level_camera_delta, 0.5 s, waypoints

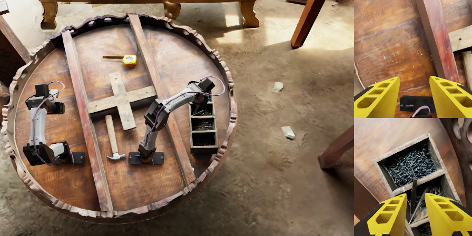R 132 1524 880, 13 92 36, 93 1 -37, 30. L -648 1462 786, -3 93 36, 100 2 4, 49. Camera 1670, 0 89 45, 100 0 0

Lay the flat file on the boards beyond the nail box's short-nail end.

R504501502501499499499 L503486516510506498501
